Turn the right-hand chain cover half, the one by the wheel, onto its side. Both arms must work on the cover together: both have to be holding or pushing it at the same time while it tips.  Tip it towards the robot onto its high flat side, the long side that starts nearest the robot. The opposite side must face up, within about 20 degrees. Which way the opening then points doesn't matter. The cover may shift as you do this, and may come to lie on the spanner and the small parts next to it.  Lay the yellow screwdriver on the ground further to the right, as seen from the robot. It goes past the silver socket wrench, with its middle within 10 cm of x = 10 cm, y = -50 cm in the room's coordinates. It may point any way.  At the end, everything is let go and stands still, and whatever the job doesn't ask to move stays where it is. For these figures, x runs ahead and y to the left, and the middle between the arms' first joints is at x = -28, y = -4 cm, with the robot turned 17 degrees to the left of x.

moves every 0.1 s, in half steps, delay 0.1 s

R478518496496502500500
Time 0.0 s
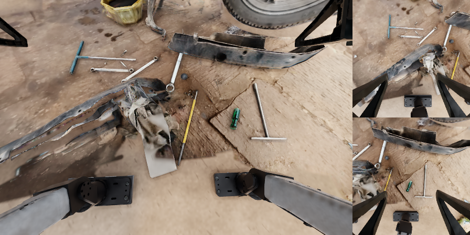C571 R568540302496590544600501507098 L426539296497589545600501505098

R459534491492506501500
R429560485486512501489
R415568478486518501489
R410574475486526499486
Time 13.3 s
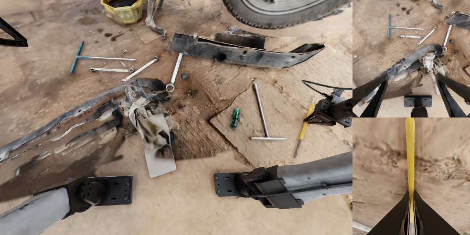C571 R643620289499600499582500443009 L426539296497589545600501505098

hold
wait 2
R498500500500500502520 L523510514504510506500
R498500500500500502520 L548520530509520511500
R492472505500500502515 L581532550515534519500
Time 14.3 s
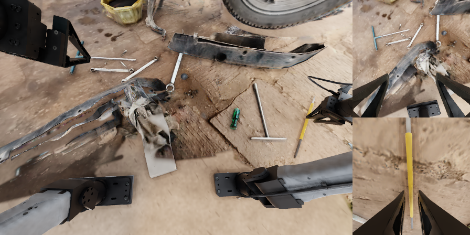C571 R645616291500600500582500442028 L444549302502589546597509479096

R385362592539552515507 L608524608546548533500
R374374605543560517512 L612530615544550535495
R364396604543564521508 L616536617542552535500
R360422602540566527512 L620534615542554535500
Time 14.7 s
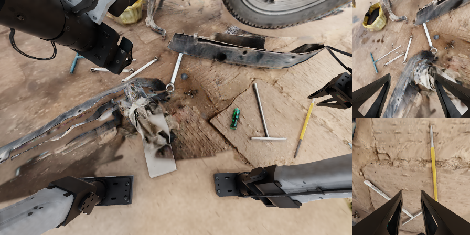C571 R633599303498599517569513429037 L463557314505581558585527455088

R366434606542568527508 L620530615544556533500
R375438617546570523512 L622530613544556533494
R383436624549572520508 L624532613544558533494
R388440630551572520512 L626534612544560533494
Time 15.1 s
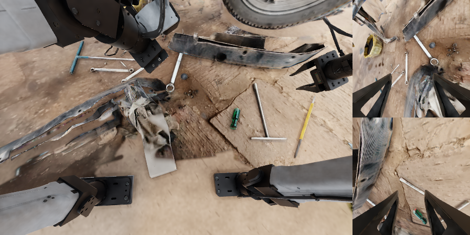C571 R609590321495594535541534415054 L484569330513574566560548435082

R394442635553572518508 L630526616546560531500
R412456628551572516510 L633512622548562530495
R429462621549570514506 L637506622548566526500
R458472607545564509500 L628508616544564523500
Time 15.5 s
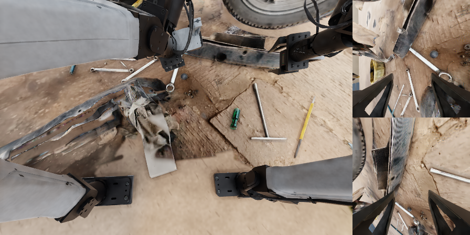C571 R589587340498585552513552415067 L502583345520569570529564429076

R479484597540558507500 L619514605538560523500
R499504572530546504500 L600514588533554520500
R506518553522536504500 L585512572529548516500
R510510531516526501500 L564506551523538512495
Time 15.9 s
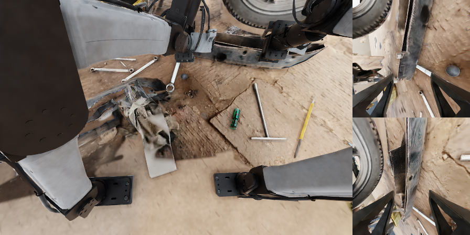C571 R583585352506577563494563423069 L515589360530563572505574433075

R509500519514518499500 L549500540520530507495
R503498512510512497500 L532492528516520503500
R499500508508508497500 L524488522514514501500
R498504504506506496500 L519486515510508499500
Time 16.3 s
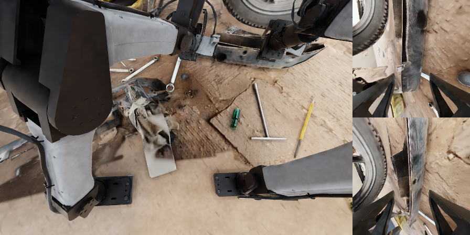C571 R584586355510575566486566427069 L521592365536561570490578438070

R498504504504506496500 L517486515510506497500
R498502504504504496500 L515488515508506497500
R500494504504502496500 L515490515508504497500
R502496502 L513492513506504496500
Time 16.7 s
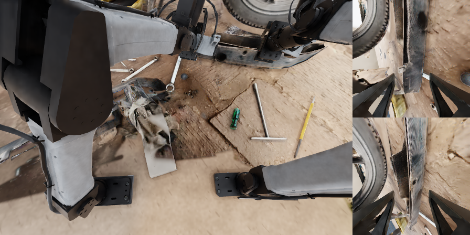C571 R584587356513574566485568428069 L522591366538560571488579440070

L510494507
R500496500 L504496504
hold
hold
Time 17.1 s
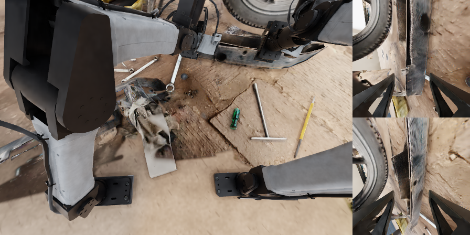C571 R584587356514573567486568428069 L524591367540558572488580442070

hold
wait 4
R507518517 L521514512
R512536531 L538526523
R517548541 L546534527
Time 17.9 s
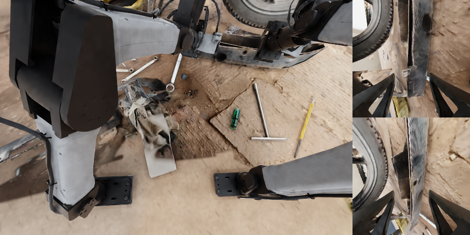C571 R584587356514573567486568428069 L525590369540556572489582443070

R517542539 L533536508496500504500
R517522541 L524536502492500505500
R517502545510500499500 L514532503492498505500
R516500549510500499500 L511530511492496505500
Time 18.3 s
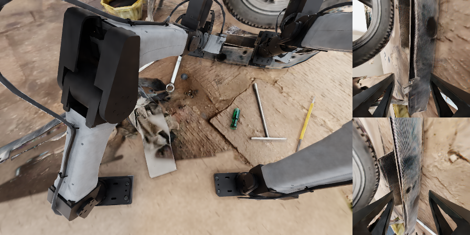C571 R585597359513576564485565426069 L532594374542554573489583445070

R517506543508500499500 L506536506492496505500
R515510537 L504538500489496507500
R514508533 L502538496489498507500
R514504533 L504534498489498507500
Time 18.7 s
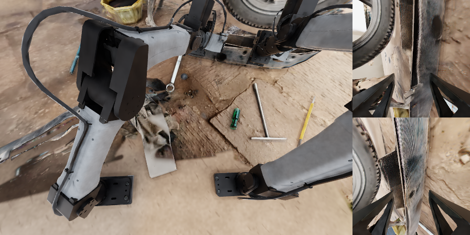C571 R586598362513575565485566427069 L534595377543553573490583446070

R516504533506500500500 L504532498490498505500
R516506531 L504532498491496507500
R514504527 L501532492489496507500
R512500523 L497530488489496507500
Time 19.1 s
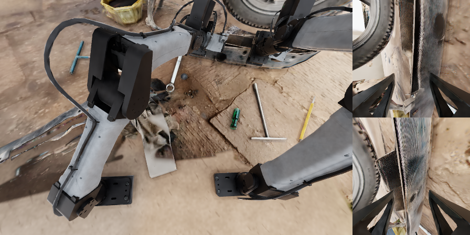C571 R586600365513574565485567427069 L535597379543553573490583446070

R512496521 L497526486489498507500
R512494521 L497522486492498505500
R512494521 L497520486492498505500
R512494521 L497520486492498505500
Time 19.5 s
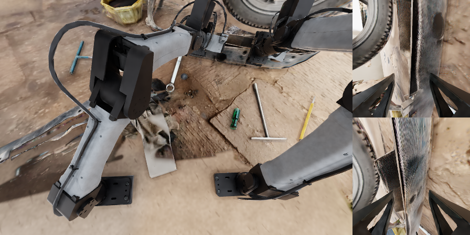C571 R586601365513574566485567427069 L535598379542554573489583445070

R511496515 L497520488492498505500
R508500507 L497516490494498504500
R504502502 L496512494
L496506498
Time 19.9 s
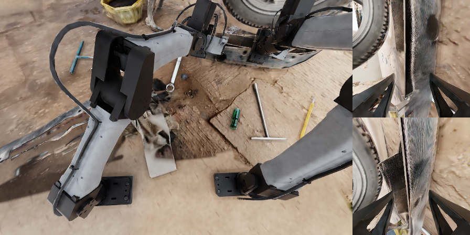C571 R588600367514573567485568429069 L536599377542557571487581443070

L494506500
L496504500
L496504500
L498504500
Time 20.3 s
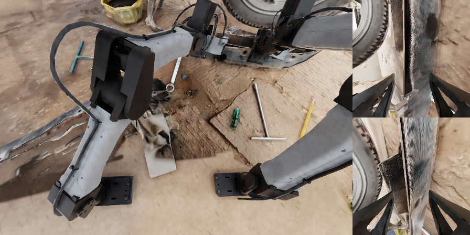C571 R588600367514573567485568429069 L535600377541557571488581442070

hold
hold
hold
R498502500500502498473 L500502506500502500472
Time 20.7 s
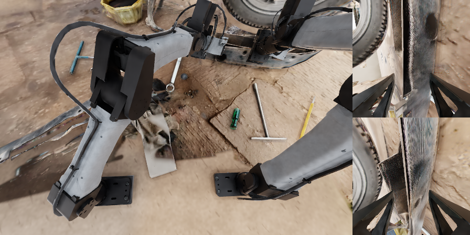C571 R588600367514573567485568429069 L535600377541557571488580442070

R498506498500504500473 L499506510500504500472
R498508498500504500469 L501508516500504500480
R496514496500504500483 L503508520502504500494
R491514479498504500483 L500502502502504500486
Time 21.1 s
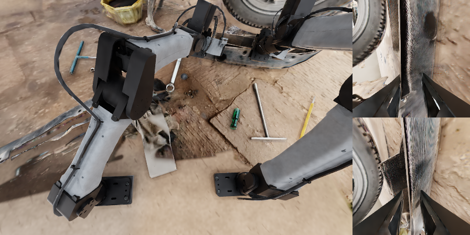C571 R588600368514572568485569429031 L535601378541558571488580442039

R489518463496504502492 L493498479500504500489
R486524441496504502489 L487504455498504502485
R485516429496504502493 L480510440496502504489
R484526421496504502491 L479520436496502504486
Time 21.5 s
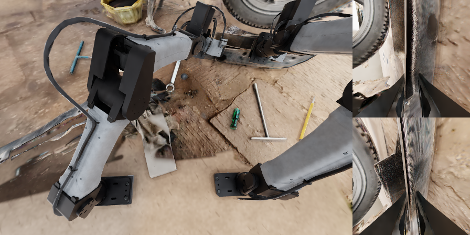C571 R587601365514572568485570430016 L535600375542555572488582444023

R483532425496504502494 L478530438496500504492
R483534431498504500495 L480536442496500502492
R484528441 L483532453
R489502463526504496500 L492498469506498494500
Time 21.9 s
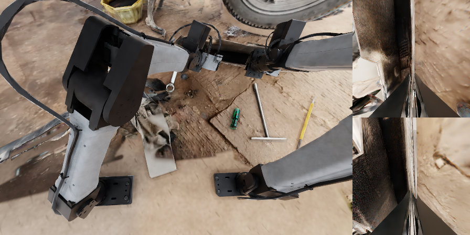C571 R585610354513575565485566426006 L532609364541559569485579441009

R491506461537504493500 L492506467
R491514461537506493500 L492514467502498500500
R491516465531506494500 L492516471504500500500
R492510473520504495500 L494512477
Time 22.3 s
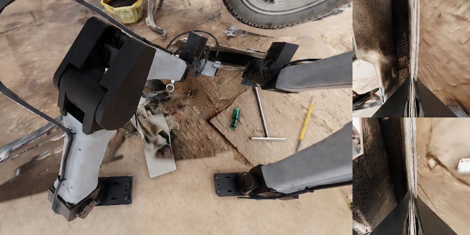C571 R584613350516562577487578439006 L531611360542556572488582444007

R493512479510504497494 L495516480
R493516481504504498514 L493520479
R494524477498504500505 L494528477494500506500
R492530475 L494532475492502505500
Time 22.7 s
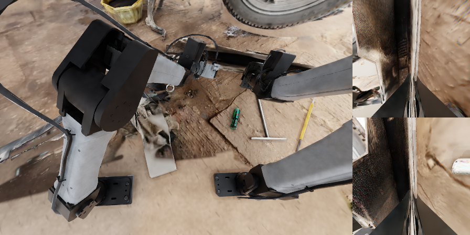C571 R584612349517556581488583446006 L531611360543552574490584447007

R493520479498504500504 L495526482492502503509
R493520479500504500507 L495530480492502503509
R493520479 L497530482494502504506
R495510486 L501516490
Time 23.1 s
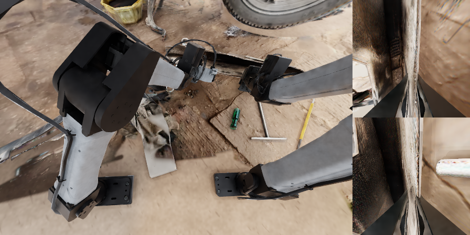C571 R584617347516558580488581443016 L529616357541555572488582444016

R495500492 L504510494
R495498492 L504506494
R495498492 L504506494
R495498492 L504506494
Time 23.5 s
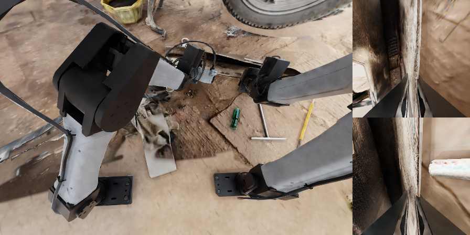C571 R584618346516558580488581443016 L529617356541556572487582444016

R495498492 L504506494
R496498494 L504506496
R496498496 L504506496
R498498496 L504504496
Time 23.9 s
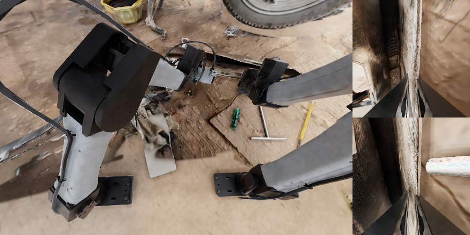C571 R583618346517557580488582444016 L529617356541556572487582444017

L504504498
L504504498
hold
hold
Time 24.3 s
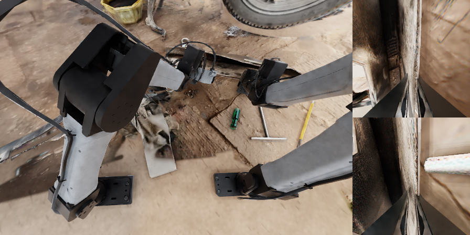C571 R583618346518557580487582445016 L529617356541556572487582444017

hold
hold
hold
R495494484498500500506 L497498484500500500506
R492490467498500500506 L492494467498500500506
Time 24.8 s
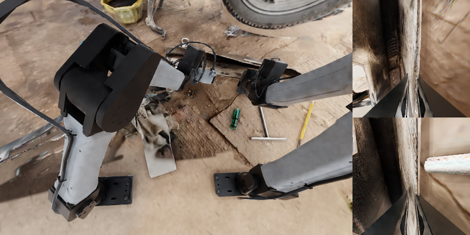C571 R583618346518557580487582445016 L529617356541556572487582444018

R486470439498500500512 L486470441500500500511
R482450418498500500508 L480442416498500500508
R484420421500500500512 L480402414498500500512
R487406431498500500509 L483372431500498498508
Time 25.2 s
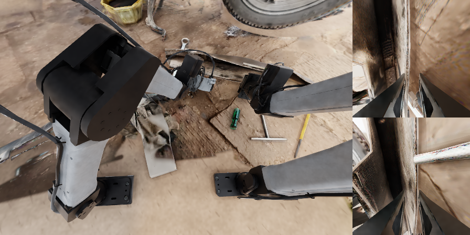C571 R580612336518556581487583445030 L528618345542558570485580443032

R490406441494502500513 L483340457506494494511
R493456453488500501509 L485358487511492493508
R492470447480502503500 L481358489510492495505
R495504460478502502500 L478404492506492496500
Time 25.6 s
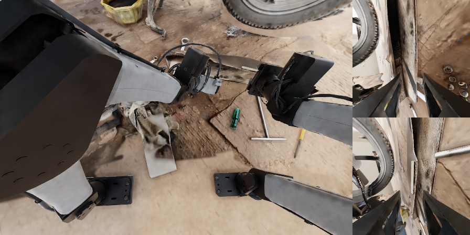C571 R579593330518549585489587452044 L528604336544558569485580443045

R498504470482502501500 L478430494504492500500
R501506486488502499500 L482442501504492498500
R503510492490502499500 L484446505506492498500
R504504496492500499500 L485442509508494497500
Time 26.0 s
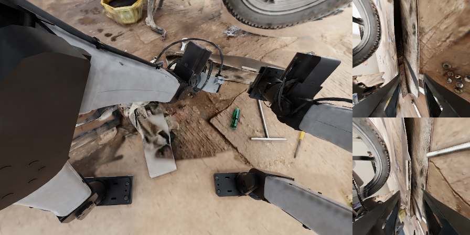C571 R578593325518555582488584447044 L527601334543559568484579441045

R504500498 L487440509508494495500
R506496500 L491442509508494495500
R506490504 L493452510508496495500
R506488506 L493472508504496496500
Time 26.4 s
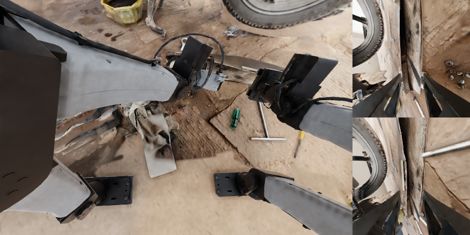C571 R577595324518558579487581443044 L526597334542558570485580442045

R504490506 L496494506
R502494502 L498502502
R502496502
hold
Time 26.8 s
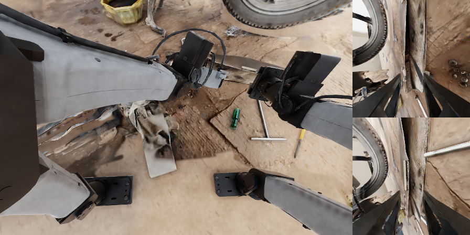C571 R578594325518558580487582444044 L526593335542556572487582444045

hold
hold
hold
hold
hold
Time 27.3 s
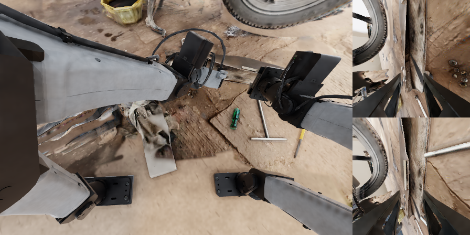C571 R578594325518558580488582444044 L526593335542556572487582444045

hold
hold
hold
hold
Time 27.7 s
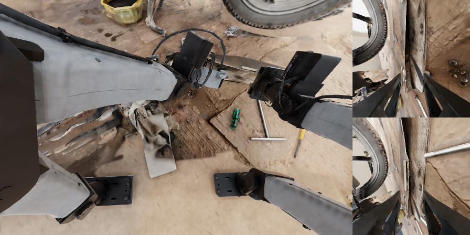C571 R578594325518558580488582444044 L526593335542556572487582444045

hold
hold
